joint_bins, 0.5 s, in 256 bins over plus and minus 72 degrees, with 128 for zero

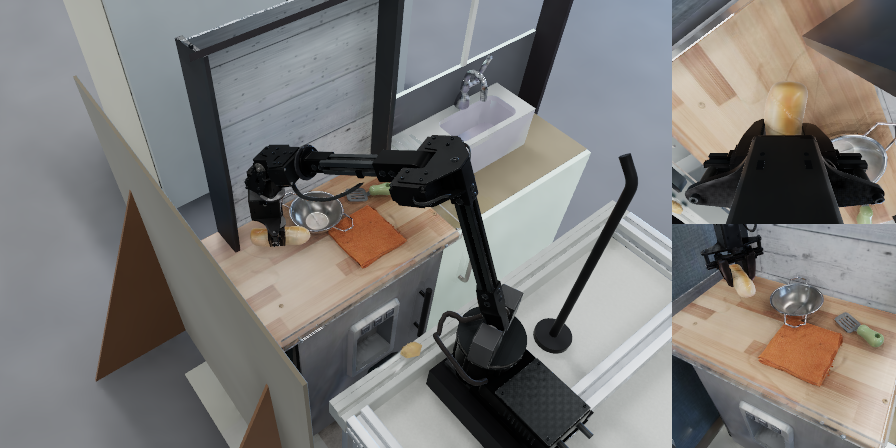R joints 21 22 1 1 65 -38, 345 133 67, -1 -1 -100, 85 -52 0, 31. Camera -215 431 829, 52 -39 -76, -60 -80 0

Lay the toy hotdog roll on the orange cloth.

123 123 135 129 128 115 95
